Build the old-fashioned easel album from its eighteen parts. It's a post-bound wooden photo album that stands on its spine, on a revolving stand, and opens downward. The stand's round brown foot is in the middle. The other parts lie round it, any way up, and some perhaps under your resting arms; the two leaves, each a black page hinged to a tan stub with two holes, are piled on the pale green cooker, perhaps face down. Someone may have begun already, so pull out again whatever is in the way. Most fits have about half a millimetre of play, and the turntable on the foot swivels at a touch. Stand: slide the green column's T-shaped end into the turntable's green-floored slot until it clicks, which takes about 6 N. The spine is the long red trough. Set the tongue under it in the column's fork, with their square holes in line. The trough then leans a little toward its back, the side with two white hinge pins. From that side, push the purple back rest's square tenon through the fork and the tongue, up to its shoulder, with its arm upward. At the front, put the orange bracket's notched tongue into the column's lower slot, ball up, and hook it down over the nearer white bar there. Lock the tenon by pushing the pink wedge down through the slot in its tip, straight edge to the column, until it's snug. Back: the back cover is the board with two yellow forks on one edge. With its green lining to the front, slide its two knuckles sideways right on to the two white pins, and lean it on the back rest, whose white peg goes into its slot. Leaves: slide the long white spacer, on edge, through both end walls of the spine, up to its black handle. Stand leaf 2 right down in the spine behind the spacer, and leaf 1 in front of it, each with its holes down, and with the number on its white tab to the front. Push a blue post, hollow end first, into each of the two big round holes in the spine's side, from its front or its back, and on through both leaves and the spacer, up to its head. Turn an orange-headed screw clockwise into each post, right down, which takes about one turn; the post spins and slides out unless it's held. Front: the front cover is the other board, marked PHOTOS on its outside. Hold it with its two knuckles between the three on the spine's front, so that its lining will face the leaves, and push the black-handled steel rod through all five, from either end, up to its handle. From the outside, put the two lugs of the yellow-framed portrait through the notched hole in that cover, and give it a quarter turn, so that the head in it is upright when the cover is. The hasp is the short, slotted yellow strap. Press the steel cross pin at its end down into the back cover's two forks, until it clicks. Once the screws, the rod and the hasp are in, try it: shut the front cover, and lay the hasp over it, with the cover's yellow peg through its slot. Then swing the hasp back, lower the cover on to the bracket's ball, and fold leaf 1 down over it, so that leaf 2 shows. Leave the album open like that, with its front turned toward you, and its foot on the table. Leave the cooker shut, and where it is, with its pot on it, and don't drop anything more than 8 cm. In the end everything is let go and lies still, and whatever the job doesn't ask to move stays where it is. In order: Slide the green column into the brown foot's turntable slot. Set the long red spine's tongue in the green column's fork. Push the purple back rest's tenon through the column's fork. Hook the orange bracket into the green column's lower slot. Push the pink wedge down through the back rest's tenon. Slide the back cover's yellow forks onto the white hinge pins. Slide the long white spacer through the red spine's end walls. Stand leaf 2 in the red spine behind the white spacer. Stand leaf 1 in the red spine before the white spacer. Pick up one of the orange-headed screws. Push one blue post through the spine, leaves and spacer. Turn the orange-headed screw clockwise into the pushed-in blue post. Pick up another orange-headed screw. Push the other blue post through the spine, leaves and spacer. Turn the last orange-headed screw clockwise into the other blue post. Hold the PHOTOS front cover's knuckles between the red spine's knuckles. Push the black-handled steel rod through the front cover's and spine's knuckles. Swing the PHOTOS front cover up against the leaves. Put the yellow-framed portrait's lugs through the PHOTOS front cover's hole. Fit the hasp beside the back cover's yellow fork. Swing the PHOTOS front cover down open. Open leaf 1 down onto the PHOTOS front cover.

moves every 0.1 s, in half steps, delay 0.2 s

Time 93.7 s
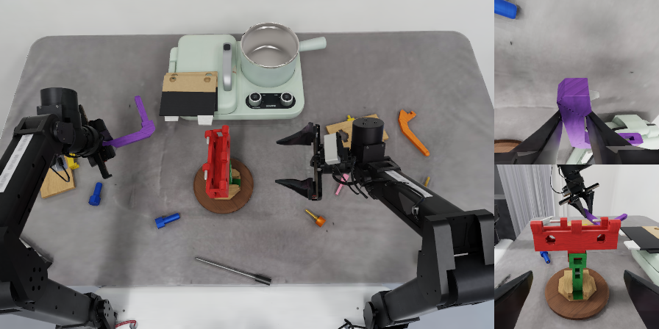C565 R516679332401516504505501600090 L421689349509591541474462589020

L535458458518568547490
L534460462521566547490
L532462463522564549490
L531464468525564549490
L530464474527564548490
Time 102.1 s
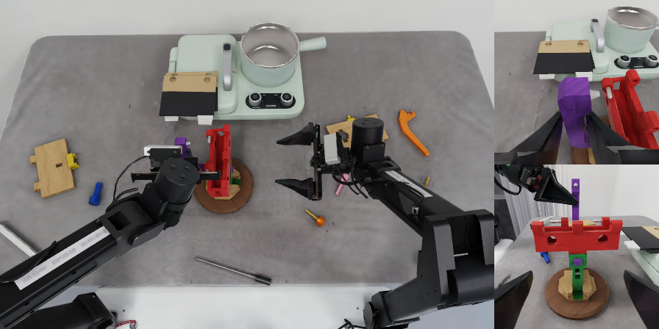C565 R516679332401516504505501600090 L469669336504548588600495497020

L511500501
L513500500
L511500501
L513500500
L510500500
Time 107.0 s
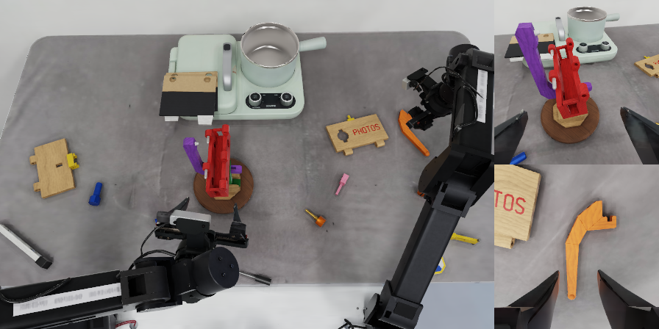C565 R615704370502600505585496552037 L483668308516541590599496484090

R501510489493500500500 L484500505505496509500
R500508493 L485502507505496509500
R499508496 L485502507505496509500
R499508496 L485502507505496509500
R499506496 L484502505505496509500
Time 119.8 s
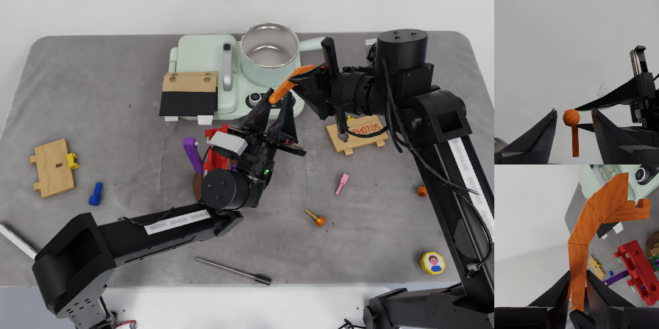C565 R519626348429547552530588462015 L514625342532455584572453448032

L500500500500500500468
L500500500500500500483
L500500500500500500489
L502500499500500500489
L502500499500500500489
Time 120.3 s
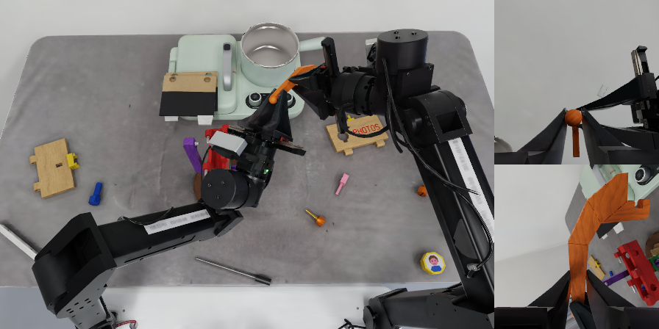C565 R519626348429547553530588462017 L514625342531456584572453448011

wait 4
R500500500500500500521
R500500500500500500520
R500500500500500500515
hold
hold
hold
R517486487500500500540
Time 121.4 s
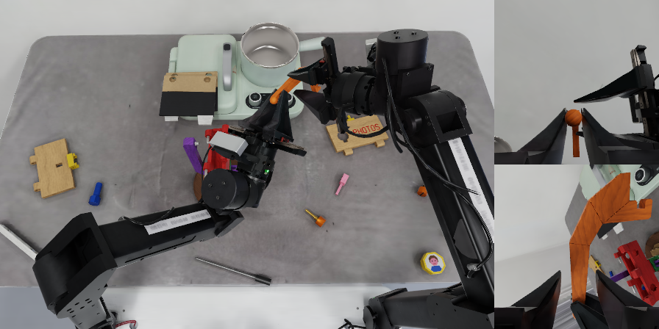C565 R519626348429547553530588462034 L514625342532456584572453448011

R535472473500500500540
R552470470509492495540
R558478473518484491523
R541508491537470482510
R522528503555456476500
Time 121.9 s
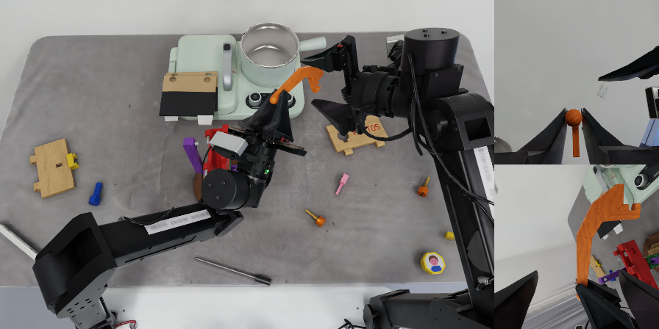C565 R528621344429545554532589468088 L514626342532456584572453448011

R507536502568452473500
R499532496575452476500
R487532490579454477500
R481540489579456477500
R475568494579460477500
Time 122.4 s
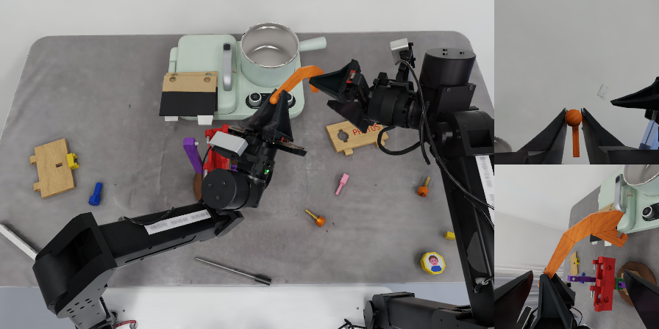C565 R530630342419535547550583525090 L514626342532456584572453448011

R472586496581460478500
R472606496577464481500
R475612494572468485500
R481618485564472488500
R485618474560476489500
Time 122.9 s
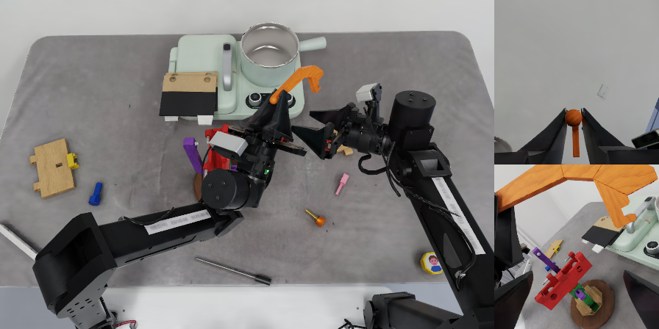C565 R525656340411524539546547576090 L514626342532456584572453448011

R490608460551478491500 L514502505499500516490
R493598452547480492500 L529504508498502530490
R497578450539484495500 L551514514496506554490
R499564450532488496500 L564524521495508569490
R501542459524490499500 L568542526494512580490
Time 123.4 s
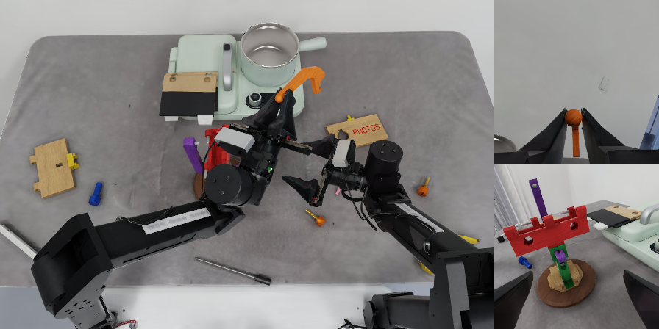C565 R523684330407518532535513593090 L519626344539463584578465448011

R502532466517492499500 L565554528493516583490
R501516479510496500500 L555568529491520583490
R500506490 L546580527488522583490
R499502496 L530592522484528581490
R501504494 L516598518480530579490
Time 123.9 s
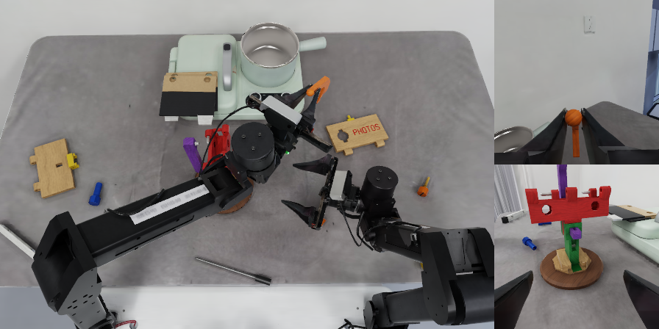C565 R523691324406515531531500595090 L533636351562500578578513439011

R501506494 L496604505474536575490
R501506494 L482608496469538572490
R501504494 L462610476463542564490
R501504494 L446610463458544560490
R499504496 L437596445452544549490
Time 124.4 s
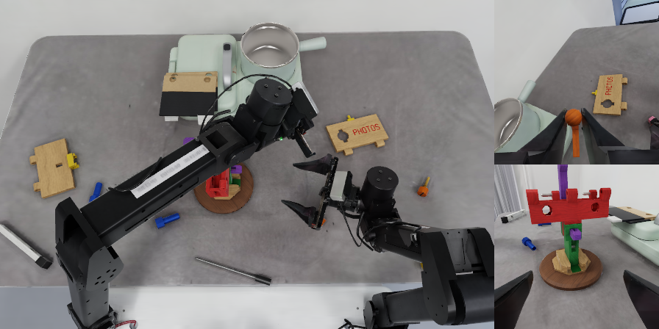C565 R523690324406515531531500595090 L532658353566553554542534416011

R499504496 L430584432452542542490
R502504496 L438562429456538529490
R502506496 L446544430460532520490
R501506494 L463526445471522512490
R499504496 L471516456478516507490
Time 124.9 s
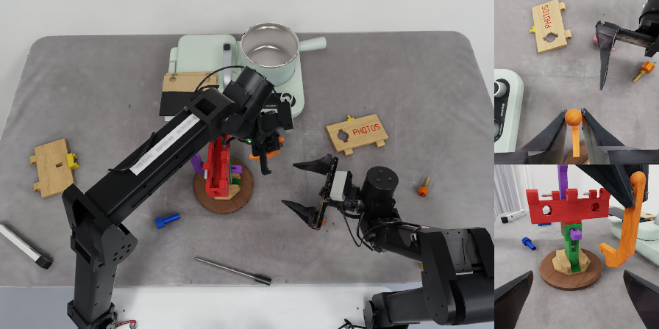C565 R523690324406515531531500595090 L517675340554583511506510401011

R499504496 L488508474487510503490
R501504494 L496504488492504499490
R502504496 L504502495
R502504496 L503502498
R499506496
